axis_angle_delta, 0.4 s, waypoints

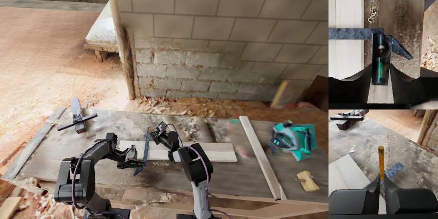R 447 65 93, 58 81 -6, 80 -59 -9, 7. L 257 155 54, 4 -75 -67, -100 -6 1, 37. Camera -48 -34 894, 67 3 -75, 7 -100 3

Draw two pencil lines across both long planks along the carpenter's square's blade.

right position: -1.0 -0.1 -0.7; rotation: -0.41 0.16 0.90 1.8; gripper: 0.0
left position: -0.4 0.0 -1.4; rotation: 0.19 0.98 -0.01 1.2; gripper: 0.0
